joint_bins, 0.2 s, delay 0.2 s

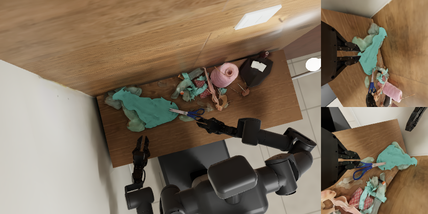R joints 0 -48 38 -142 -40 62 -7, 277 -38 53, 34 53 -78, 84 -55 -1, 7. L joints 61 21 35 -153 25 40 -24, 269 299 141, 72 -29 -63, -37 -93 0, 17. Camera 336 184 1496, 6 -1 -100, -26 -97 0

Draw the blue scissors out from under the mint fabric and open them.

101 133 155 131 143 132 152 0 124 135 114 132 122 128 132 40
